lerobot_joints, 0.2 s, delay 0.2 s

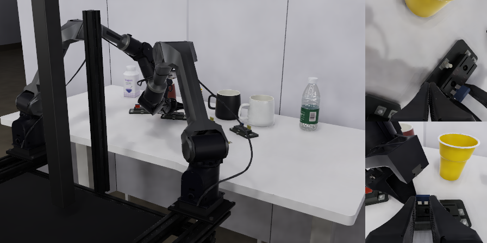R joints 54 131 -76 55 -43 -37, 413 93 45, 88 32 -35, 35 -94 1, 16. L joints -13 124 -93 -25 56 22, 436 127 26, 8 -38 -92, -42 -85 32, 0. Camera -826 -796 500, 79 53 -32, 56 -83 0
{"right_j1.pos": 54.3, "right_j2.pos": 131.0, "right_j3.pos": -76.2, "right_j4.pos": 55.1, "right_j5.pos": -43.5, "right_j6.pos": -36.6, "right_grip.pos": 16, "left_j1.pos": -13.3, "left_j2.pos": 123.6, "left_j3.pos": -93.3, "left_j4.pos": -24.8, "left_j5.pos": 56.1, "left_j6.pos": 22.0, "left_grip.pos": 0}

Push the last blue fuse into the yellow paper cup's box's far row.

{"right_j1.pos": 54.3, "right_j2.pos": 130.7, "right_j3.pos": -76.1, "right_j4.pos": 55.0, "right_j5.pos": -43.7, "right_j6.pos": -36.3, "right_grip.pos": 0, "left_j1.pos": -13.5, "left_j2.pos": 124.2, "left_j3.pos": -93.1, "left_j4.pos": -25.4, "left_j5.pos": 55.9, "left_j6.pos": 22.7, "left_grip.pos": 0}
